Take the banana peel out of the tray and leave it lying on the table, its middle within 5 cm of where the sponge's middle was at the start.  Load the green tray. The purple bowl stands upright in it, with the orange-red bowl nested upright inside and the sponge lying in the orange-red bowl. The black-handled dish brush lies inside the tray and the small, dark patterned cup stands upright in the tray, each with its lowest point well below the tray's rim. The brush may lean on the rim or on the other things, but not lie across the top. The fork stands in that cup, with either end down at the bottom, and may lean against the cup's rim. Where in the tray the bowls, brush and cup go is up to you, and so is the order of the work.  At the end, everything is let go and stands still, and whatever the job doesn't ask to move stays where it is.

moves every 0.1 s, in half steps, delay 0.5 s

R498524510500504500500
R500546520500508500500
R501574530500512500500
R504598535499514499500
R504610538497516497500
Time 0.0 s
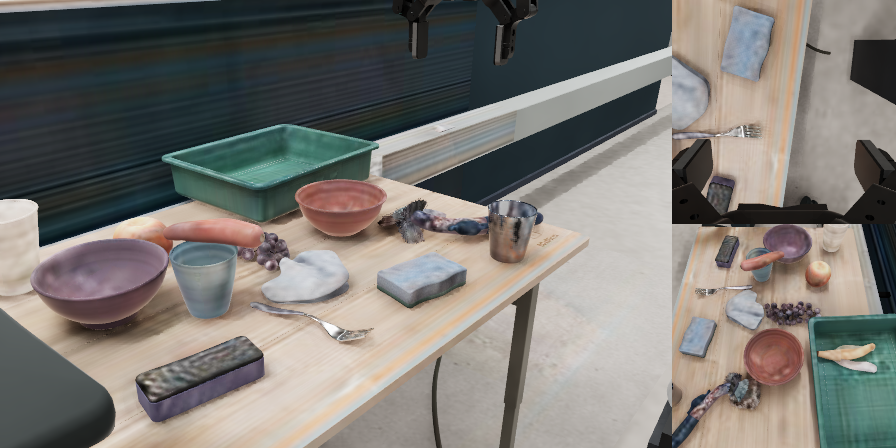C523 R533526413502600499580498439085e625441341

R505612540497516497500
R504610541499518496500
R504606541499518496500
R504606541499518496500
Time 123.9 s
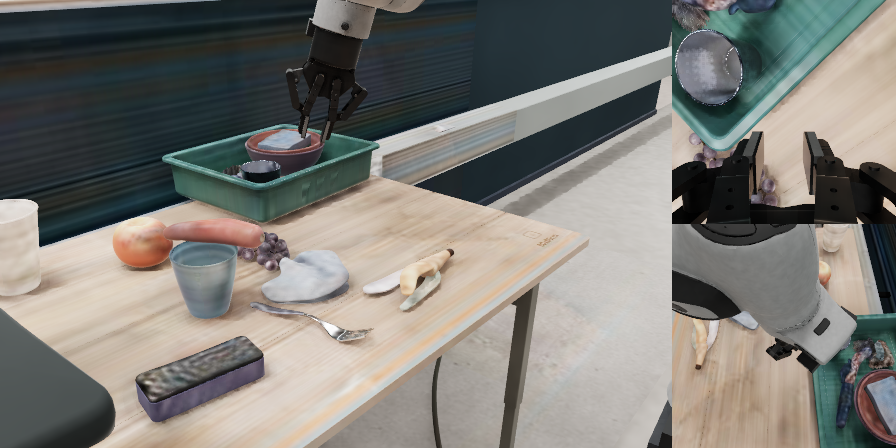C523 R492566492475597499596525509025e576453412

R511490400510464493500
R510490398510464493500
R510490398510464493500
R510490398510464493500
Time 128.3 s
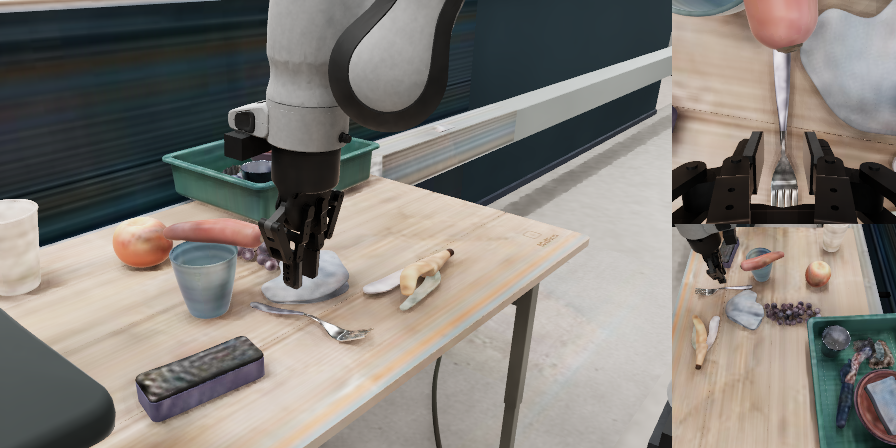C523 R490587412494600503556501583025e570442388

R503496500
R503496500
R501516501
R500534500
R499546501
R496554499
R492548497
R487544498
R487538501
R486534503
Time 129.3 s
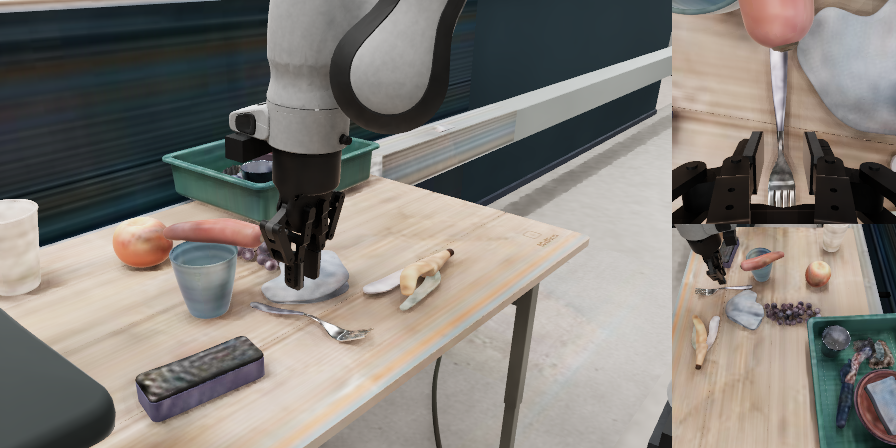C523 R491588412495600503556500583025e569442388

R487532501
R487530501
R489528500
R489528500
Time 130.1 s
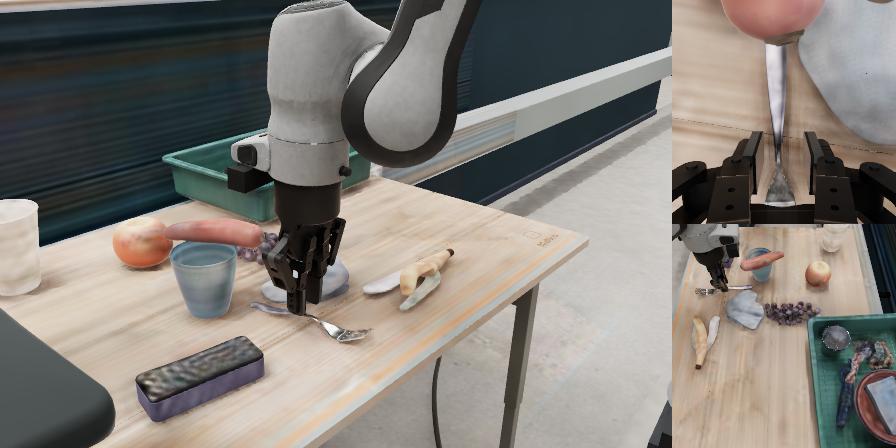C523 R491596412496600503556500583025e564446393

R492512500
R492512500
R493512498500498503475
R494510500500498503475
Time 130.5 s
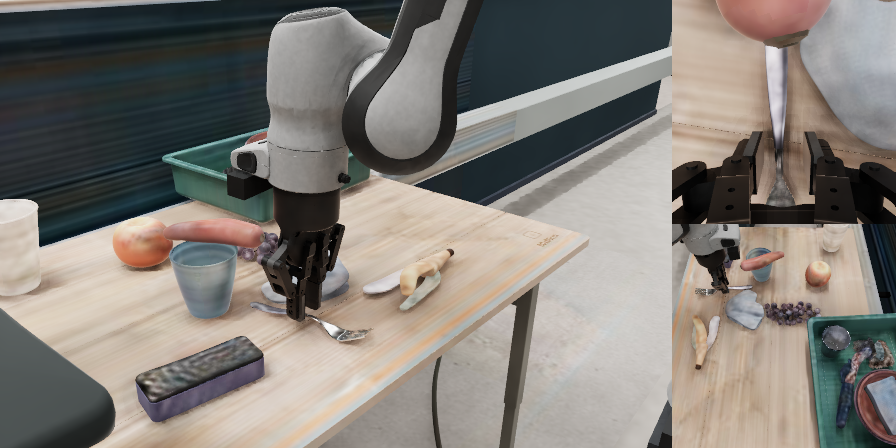C523 R491598412496600503556500583025e562447394

R497506500499500501476
R499502501500500500491
R500502500500500500491
R501502499500500500491
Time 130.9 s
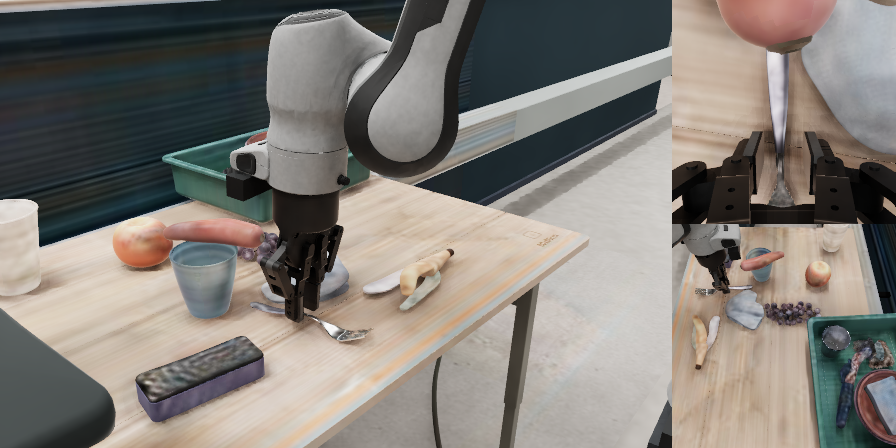C523 R490598412495600503556500583024e562448394

hold
hold
hold
hold
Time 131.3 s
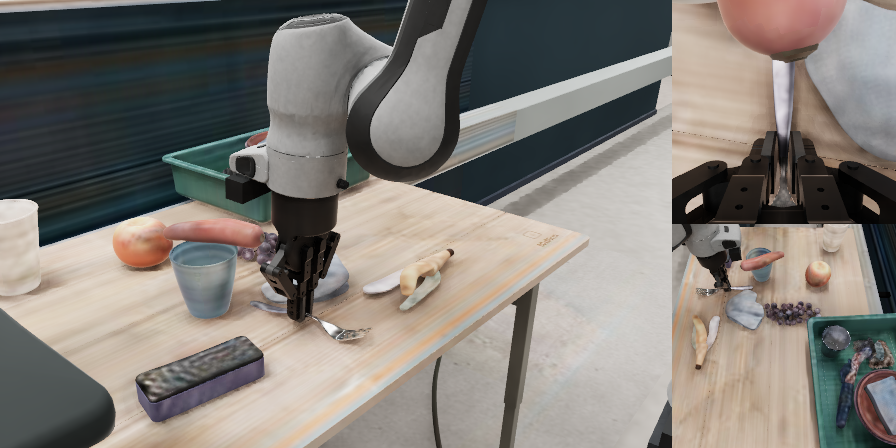C523 R490599412494600503556501583008e561449395

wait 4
R513478496
R527454493
R542428501
R559400512
R579372535
R591356551507496496491
R583386542509496494491
R577394545510496493491
R570400543509496494491
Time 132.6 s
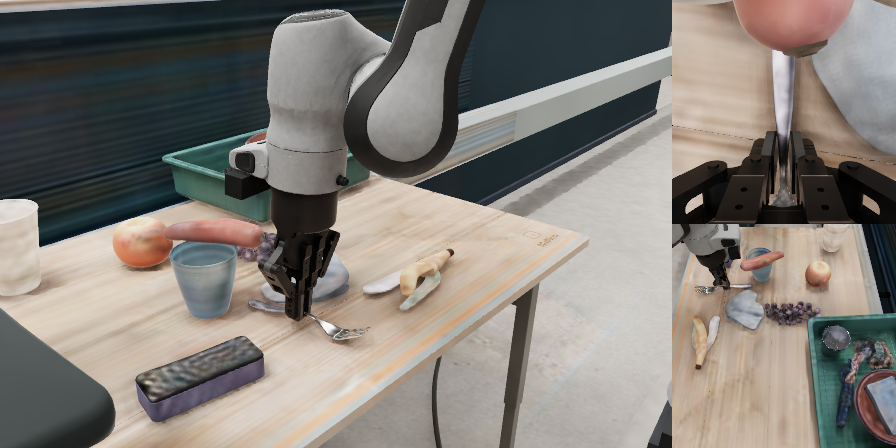C523 R489597411492600501557504582008e564447394

R563398548506496494491
R559394555504496496491
R549414542
R538434527
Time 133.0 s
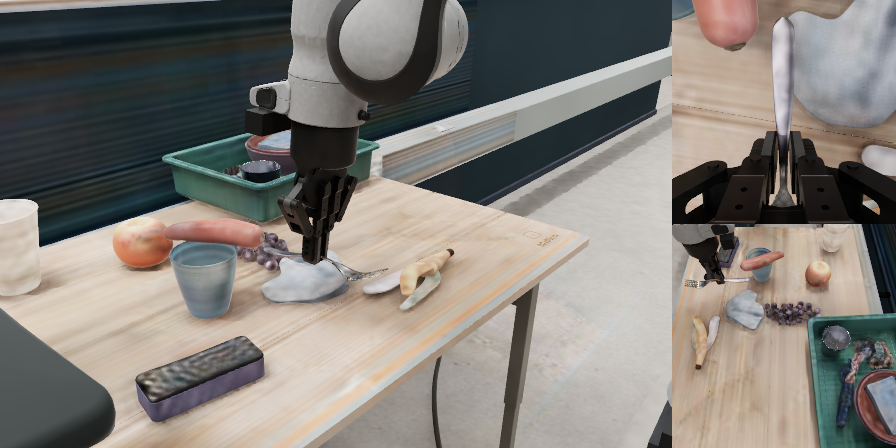C523 R495581418491600500557505582008e575439383

R528460509
R523478497
R521486493
R518488493
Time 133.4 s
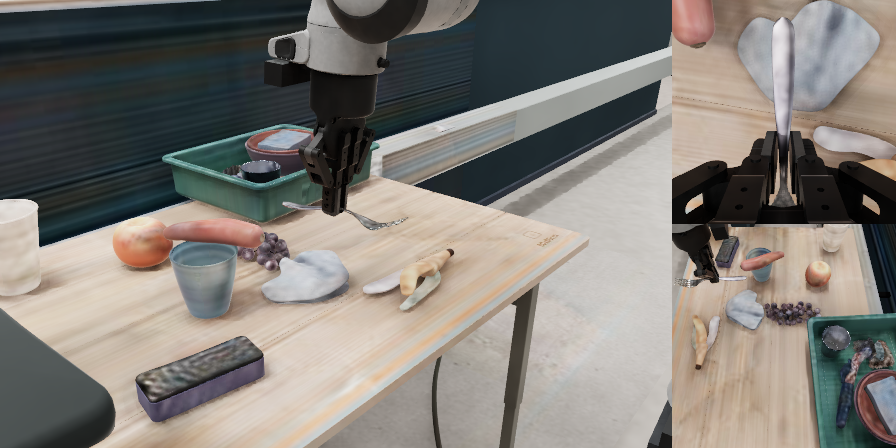C523 R501568426493600503557502582008e581435371

R518486496
R514488497
R510492496
R509498494
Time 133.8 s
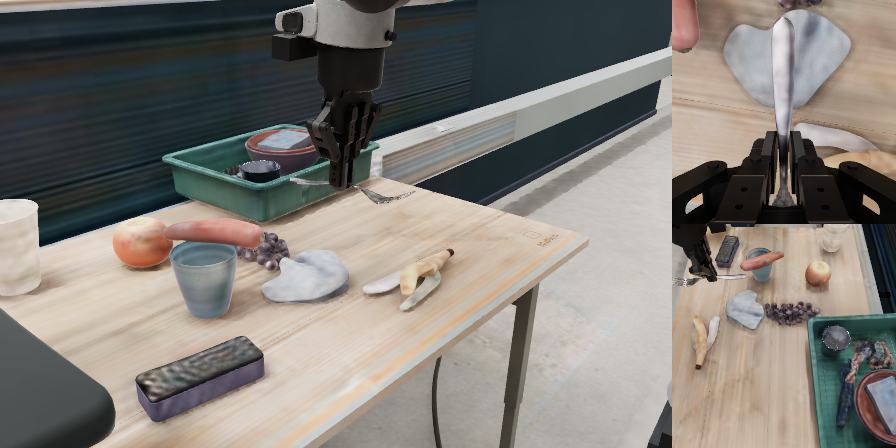C523 R503563428493600504557501582008e583434367

R506504494
R506506497
R501504501
R497502503
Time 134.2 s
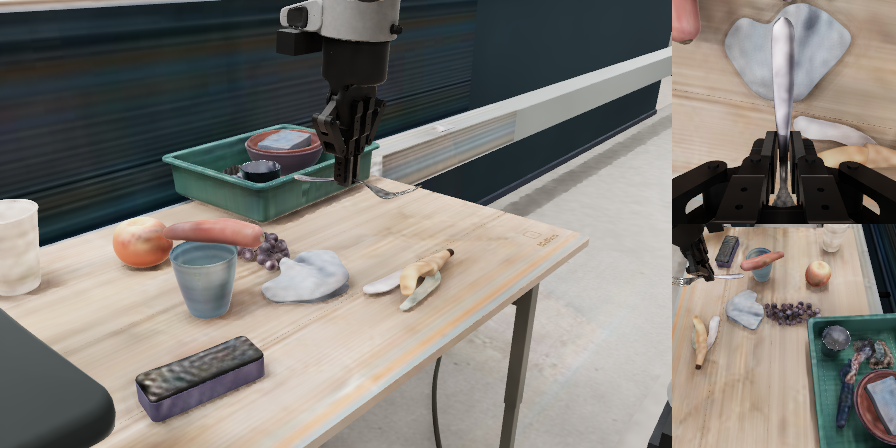C523 R504561428494600502556502583008e583434365

R496502504
R494502503
R494500503
R494502503
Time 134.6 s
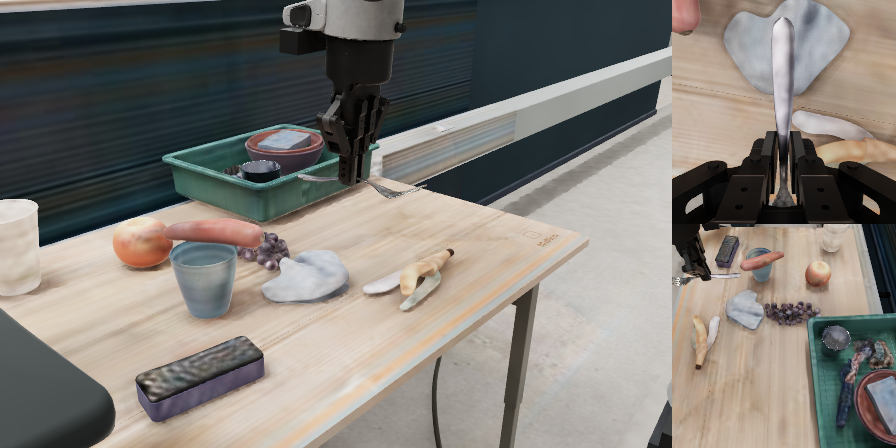C523 R505561427494600503555501583008e584434363

R496502501
R496502501
hold
hold
R487500524509512497491
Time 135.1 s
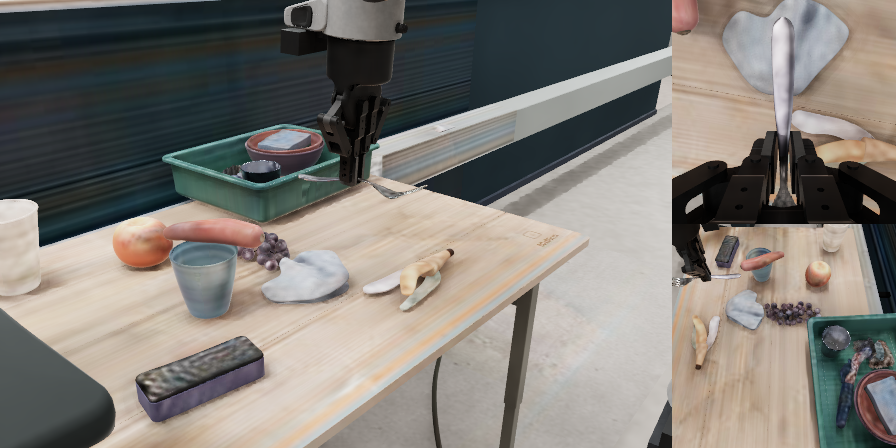C523 R505561428494600503555501583008e584434363

R480496548516522493491
R469494572524534490491
R458492586527542488491
R448494593528544489491
R445494595527546490491
R445496598526546489491
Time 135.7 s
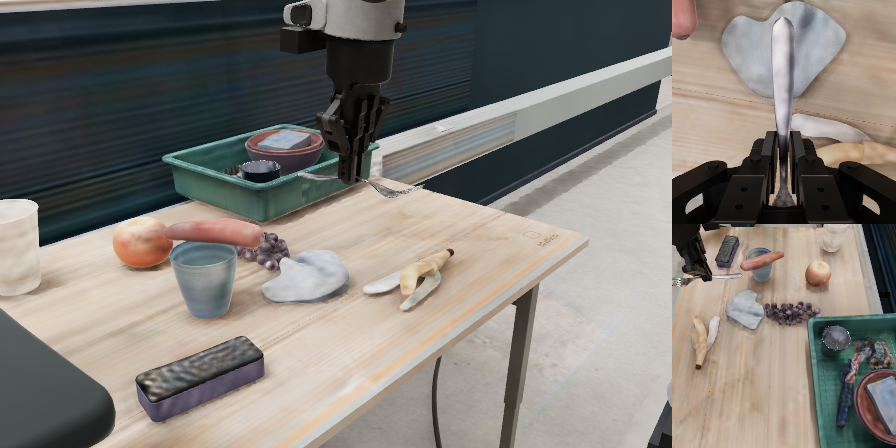C523 R505561429494600506557499582008e584434363

R448494601527548490491
R448494604531546492491
R446494603534546495491
R445494601537544500491
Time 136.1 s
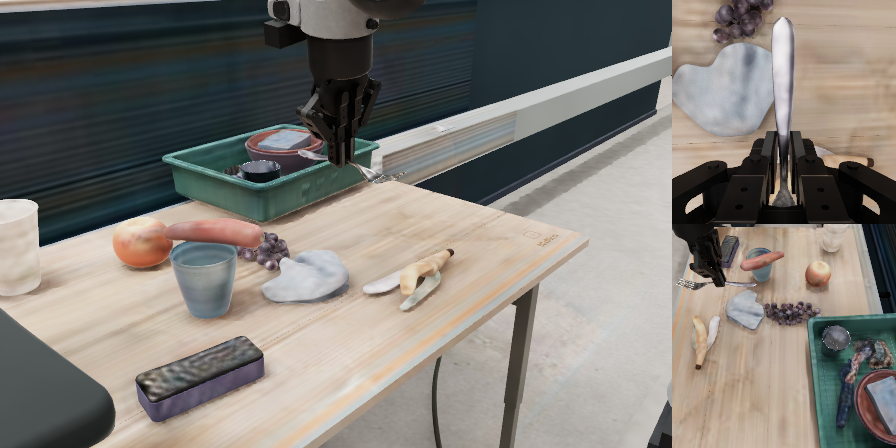C523 R502559440503597522571482569008e581435370

R445494601541542505491
R448494601547538511491
R451494601549536513491
R453494596551532518491
